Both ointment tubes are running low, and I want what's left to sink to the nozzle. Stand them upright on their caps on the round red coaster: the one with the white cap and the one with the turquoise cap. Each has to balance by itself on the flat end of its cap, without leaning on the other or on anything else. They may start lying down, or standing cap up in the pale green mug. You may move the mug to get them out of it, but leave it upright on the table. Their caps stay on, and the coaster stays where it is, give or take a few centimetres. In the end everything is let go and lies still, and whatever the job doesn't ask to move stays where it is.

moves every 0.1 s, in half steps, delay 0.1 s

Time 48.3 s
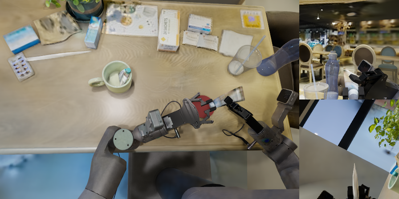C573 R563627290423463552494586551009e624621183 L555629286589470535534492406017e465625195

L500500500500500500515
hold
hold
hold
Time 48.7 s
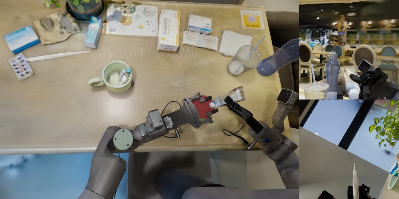C573 R563627290423463552494586551009e624621183 L555629286589470535534492406032e465625194

hold
L481506493
L463512485
L437526475
L419534466
R500506504506498490492e522500511 L429534472
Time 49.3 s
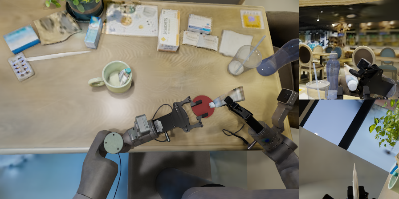C573 R563627290423463552494586551009e625621183 L546631283588469535534493406032e461623192

R502512507511498478492e531500514 L450526480
R501524513518496460492 L476512491
R502528518524496449492 L491506496
R504528523529496443492
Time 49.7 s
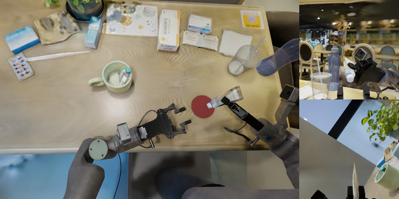C573 R563631291416475548509581558009e630621186 L538635279589470535534492406032e457619190

R504530523530494441492
R506528524530494439492 Le486494508
R504528523530494439492 Le486492509
R503528520530494441492
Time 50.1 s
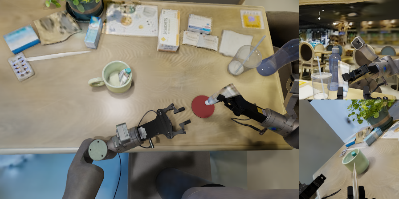C573 R564639296410505543538557573009e639619191 L537635279589470535535492406032e456618190

R503528520530494441492
R503528520530494441492
R501526520528492440492
R500544517523494451492
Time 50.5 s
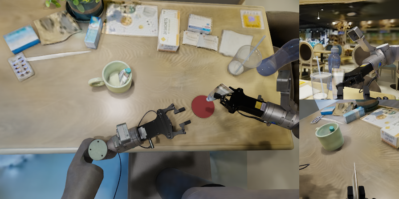C573 R565647300417535544553521582009e646617196 L537635279589470535534492406032e455618191

R499562514521496463492e499506519
R500566506510498480492e489510506 Le488494508
R497552503 Le488494508
R501528503
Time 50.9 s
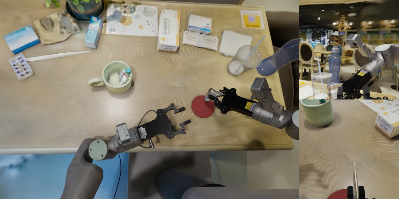C573 R565658302425548546553500585009e648618200 L537635279589470535534492406032e454618191

R501510503
hold
hold
hold
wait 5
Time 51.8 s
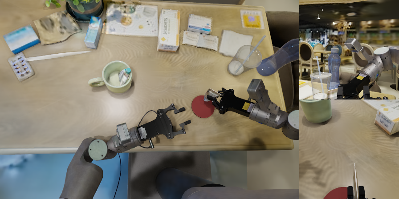C573 R565661302426548547553500585009e647618200 L537635279589470535534492406032e454617192

R500502500497502501492
R500506500
R501506498495504502492
R501506498494504504492
R501506498496504505492
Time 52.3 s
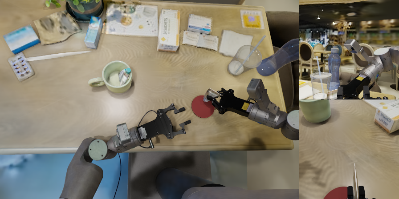C573 R565662302426548547554502584009e646618200 L537635279589470535534492406032e454617192

R502506501
R500506500
R500504500
hold
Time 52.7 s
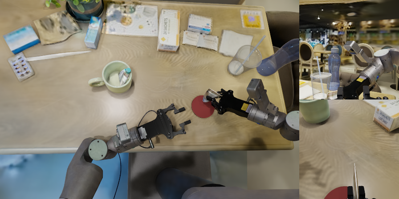C573 R565663302426547547556504583009e646619199 L537635279589470535534492406032e454617192

R501504498
R501506498
R501506498
R500506500
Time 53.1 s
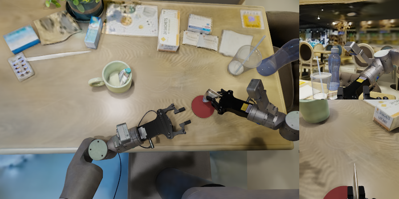C573 R565663303426547547556504583009e645619199 L537635279589470535534492406032e454617192

R500506500
R500504500
R501506498
R500500500
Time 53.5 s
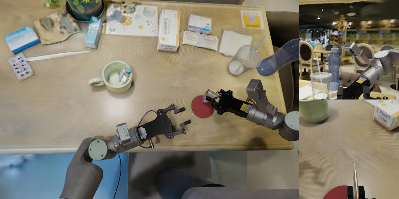C573 R565664303426547548556504583009e645619199 L537635279589470535534492406032e454617192

hold
hold
hold
hold
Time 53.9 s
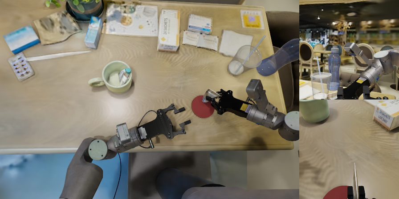C573 R565664303426547547556504583009e645619199 L537635279589470535534492406032e454617192

R500500500500500500517
R500500500500500500517
R500500500500500500513
hold
hold
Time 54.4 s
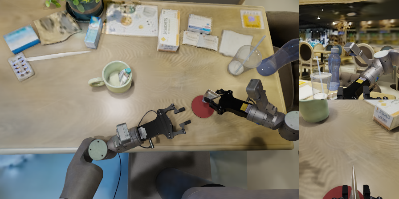C573 R565664303426547548556504583024e645619199 L537635279589470535534492406032e454617192

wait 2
R514490491
R530482479
R549464468
R561454459
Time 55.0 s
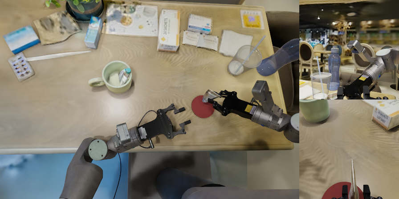C573 R569661300426547548556504583024e648616196 L537635279589470535534492406032e454617192

R552458465
R537470472
R517484485
R505496493
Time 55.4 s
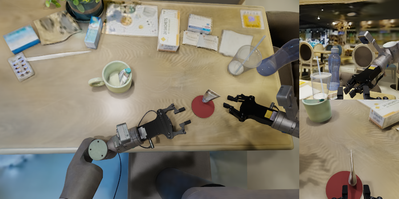C573 R578653295426547548556504583024e654609190 L537635279589470535534492406032e454617192

hold
hold
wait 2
L488508508500490506506
L475514514497480512506
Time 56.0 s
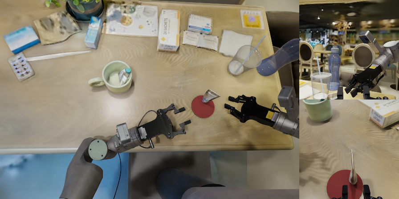C573 R578653294426547548556504583024e654608189 L537635280588471536536493407033e454617191

L453522520496464520500
L437528529495452528500
L428532530494446532500
L426534531493444534500
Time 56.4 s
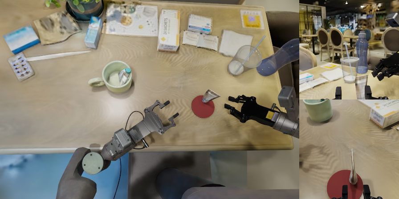C573 R578653294426547547556504583024e654608189 L526641286578486561561500421038e454612181

L423534532491442533500
L422532534489442532500
L425530533489442532500e583502442
L427528534489442532500e593512455
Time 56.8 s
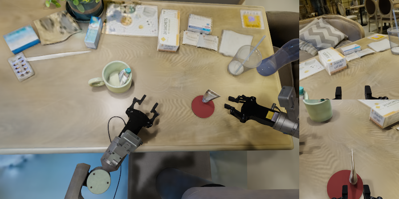C573 R578653294426547547556504583024e654608189 L510649294548508588586516452038e463608168

L427526534491442529500
L431524533492444527500
L453518527493458519500
L470510521496472511500
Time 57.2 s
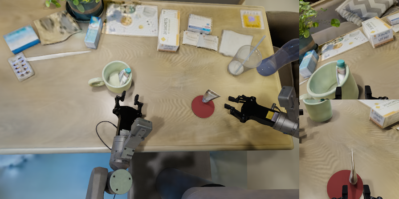C573 R578653294426547547556504583024e654608189 L495655300507521598593534486038e479612163

L485504511498486506500
L497502503
hold
hold
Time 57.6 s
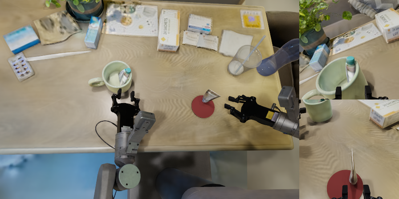C573 R578653294426547547556504583024e654608189 L493656302498522597593537494038e485615165

hold
L504494523502498501500
L507488548504496500500
L508484578509494499500
L508486595509494499500
L505492579506498500500e489544571
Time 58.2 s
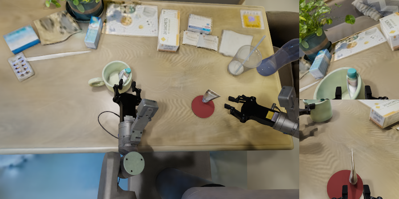C573 R578653294426547547556504583024e654608189 L494655313494519598593537498038e487621171

L501498556e479528554
L499504525499500502463
L501500509500500500463
L499500502500500500475
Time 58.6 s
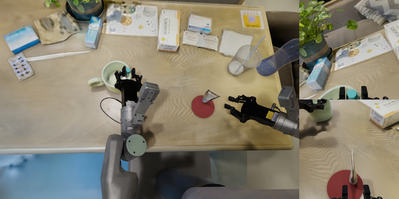C573 R578653294426547547556504583024e654608189 L494654322494518598593538499024e485626181

L499500502500500500480
L500500500500500500480
L500500500500500500480
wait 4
L500500500500500500514
L500500500500500500507
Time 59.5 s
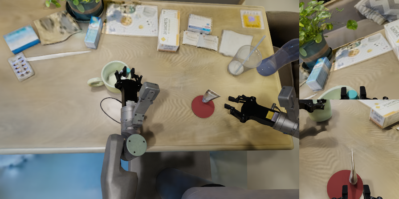C573 R578653294426547547556504583024e654608189 L494654322494518598593538499022e485626181

L500500500500500500505
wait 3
L500496500
L499492502
L499494502500500500472
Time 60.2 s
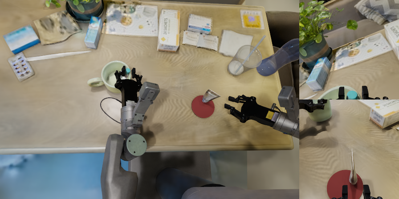C573 R578653294426547547556504583024e654608189 L494654322494518598593538499028e485626181

L500498500500500500472
L500498500500500500480
L500498500500500500480
L500498500500500500480
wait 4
R500498500499500502514 L500476500
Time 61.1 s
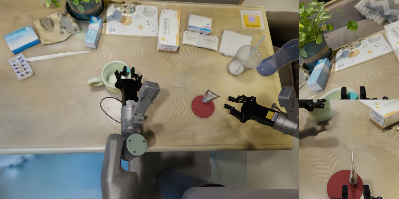C573 R578653294426547547556504583024e654608189 L494653322494518598593538499021e485626181

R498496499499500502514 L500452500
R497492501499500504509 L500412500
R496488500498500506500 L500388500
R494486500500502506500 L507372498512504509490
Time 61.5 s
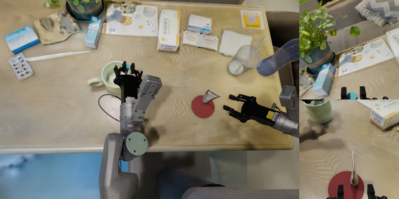C573 R577652294425546547556506583037e654608189 L494642322494519598593538499015e484626180

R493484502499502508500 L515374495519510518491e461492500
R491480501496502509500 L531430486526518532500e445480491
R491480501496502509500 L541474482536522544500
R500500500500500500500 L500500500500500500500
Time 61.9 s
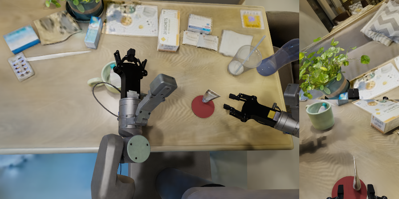C573 R576649294423543547556510582037e653609189 L498621321500500600584554500000e478624179

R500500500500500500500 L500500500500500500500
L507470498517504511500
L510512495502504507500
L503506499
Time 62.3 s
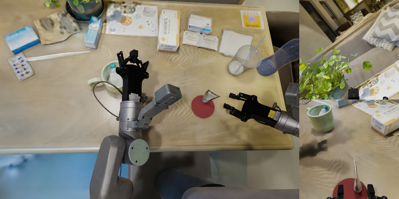C573 R576648294423542547556510582037e653609188 L499620321502497600582557500000e475623179

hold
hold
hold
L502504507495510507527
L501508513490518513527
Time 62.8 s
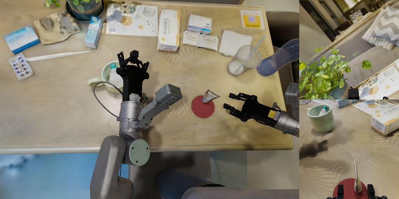C573 R576648294423542547556511582037e653609188 L500621321503498600582558498003e474622179

L497508525485530526521
L499512534481540533505
L494508538478544539500
L490512537477544542500
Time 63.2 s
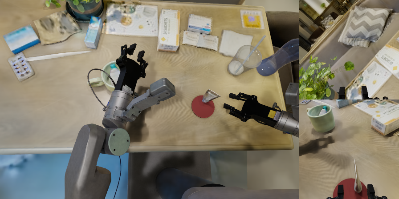C573 R576648294423542547556511582037e653609188 L501625325527514595567569471026e459619187

L484510535476544544500
L481510531476544544500
L479506526480544546500
L478508524480544546500
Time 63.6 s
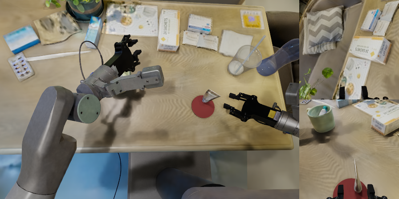C573 R576648294423542547556511582037e653609188 L500629330548543577529574440026e441609205

L476508518481542544500
L474506518481542542500
L473506513481542542500
L471504512483542543500
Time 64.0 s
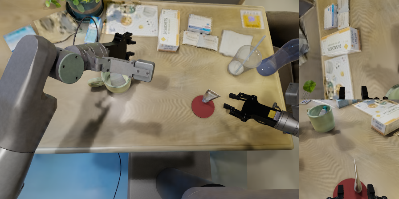C573 R576648294423542547556511582037e653609188 L496634331551570550484565426026e434599224

L474502507486542542500
L477502504485542539500e511464582
L480500503488534530500e496438565
L479498505492526525500
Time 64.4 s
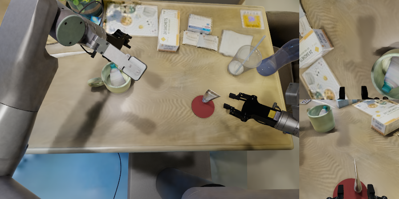C573 R576648294423542547556511582037e653609188 L492637330540588526446545429026e436594240

L475502499493522523500
L478502496492522520500
L474502494491524522500e497424535
L474500496491524522500
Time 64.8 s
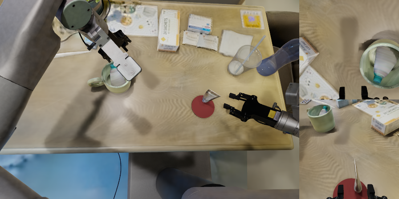C573 R576648294423542547556511582037e653609188 L489638328530595513428531438026e435581248

L472502495492526525500
L475504492491528524500
L474522490488530525500
L471538493490530526500
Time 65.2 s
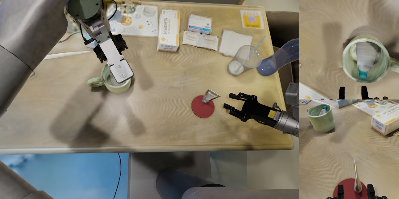C573 R576648294423542547556511582037e653609188 L484640326515599501413514453026e437569255

L483550495493516517500
L496550499498504506500
L499532497e504492506
L499512497e503486503
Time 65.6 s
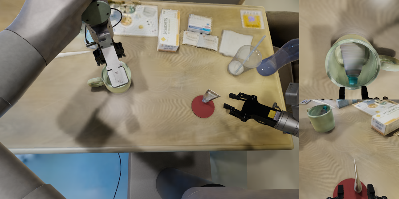C573 R576648294423542547556511582037e653609188 L481649325506600497408504462026e440567260

L497496503
L499498504
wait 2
L502502501
L502506501498500499500
L500508500
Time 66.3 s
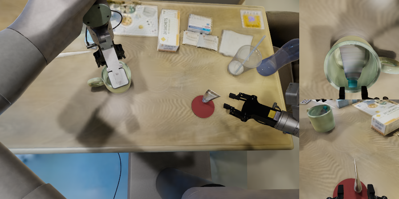C573 R576648294423542547556511582037e653609188 L481650325506600497408504461026e441566260

L500510500496500500500e510476513
L501510498e510470513
L495504502
L497506501497498501500
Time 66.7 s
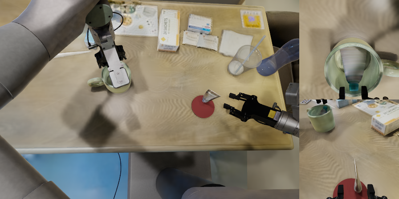C573 R576648294423542547556511582037e653609188 L482652325506600494408503461026e442563263

L499508502
L500510500e513478511
L499508497e513472511
L493502502497500503500
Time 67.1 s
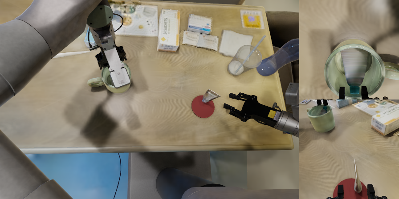C573 R576648294423542547556511582037e653609188 L482654324506600493408503461026e444561264

L497506501
L499508502
L501510498497500501500
L500508500e515484512
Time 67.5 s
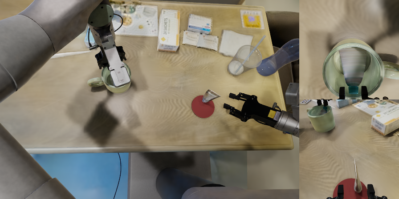C573 R576648294423542547556511582037e653609188 L482655325506600492408502460026e445559265

L501508498e515480512
L495506502
L497508501
L498508499
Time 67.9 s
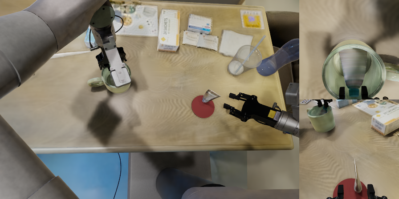C573 R576648294423542547556511582037e653609188 L482656325505599491408501460026e447557267

L498510499
L497510501
L497510501e510492508
L498508499e510490508
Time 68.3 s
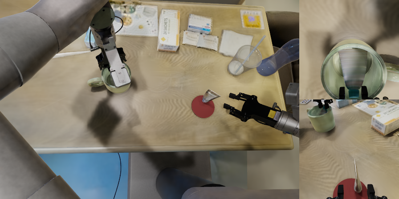C573 R576648294423542547556511582037e653609188 L482658325506599491408501460026e447558267

L497504501
L499506502
L499506502
L498508499
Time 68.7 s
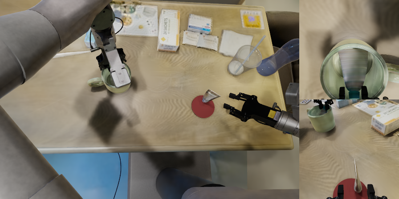C573 R576648294423542547556511582037e653609188 L481659325505599491408501460026e449557268

L498510499
L500508500
L501504498
hold
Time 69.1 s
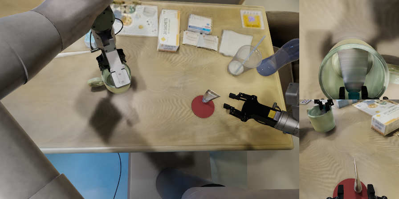C573 R576648294423542547556511582037e653609188 L481660326505599491408501460026e449557269

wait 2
L499498497
L498496499
L498496499498500499474
L498498499500500500474
L497500501500500500483
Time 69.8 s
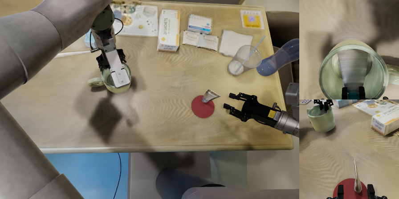C573 R576648294423542547556511582037e653609188 L481660325505599490408501460018e449557269

L499500502500500500483
L499498502500500500483
hold
hold
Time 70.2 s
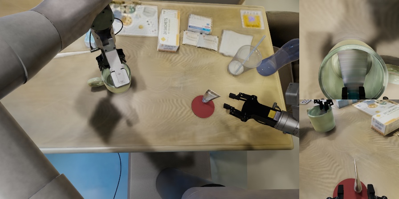C573 R576648294423542547556511582037e653609188 L481660325505599490408501460018e449557269

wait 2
L499492502
L499486502
L499474504
L499466504
R500498500501500503500 L498452506
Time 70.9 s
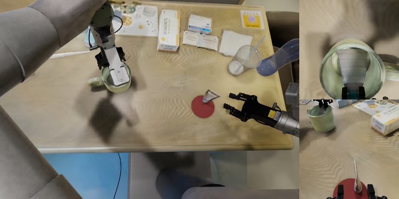C573 R576648294423542547556511582037e653609188 L481656326505599490408501460018e449555268

R499496502500500504500 L500442504
R500496504499498508500 L499430508
R500494506500498511500 L499422508
R501490509503498514500 L506418507502498494490
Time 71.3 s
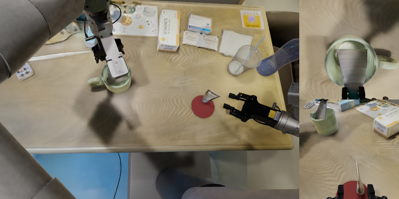C573 R575647294420539546555514583037e652610189 L480644326505599490408500460018e448550266

R499488508502498518500 L516420504501496487490e498454484
R500488511501498520500 L543454495499488465490e485478479
R499486513502498522500 L565484489499480448490
R501484513502498522500 L572510476497476443490
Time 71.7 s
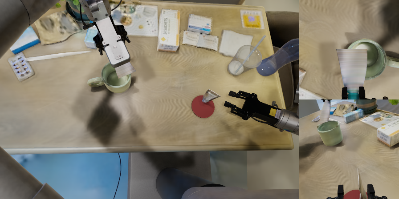C573 R574644295415527545551520584037e651612190 L488632326524597490412517455018e445546263

R501482513501498524500 L577518472497476441490
R499482513503498525500 L577520472495474442490
R499484514503498525500 L576518472492472443490
R497482514501496526500 L576516472491470445490
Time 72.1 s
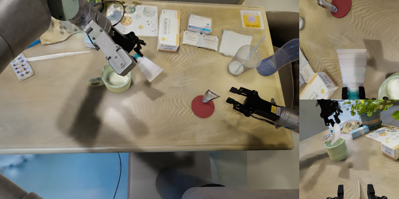C573 R574640297411511543545527585037e648615192 L504634322563578497436549440018e438554256

R497482514501496526500 L576514470490470444490e473562464
R497482514503498525500 L577510468487470445490e478562468
R497482514501498524500 L578508470485468445490
R497482514501498524500 L577506468484470447490
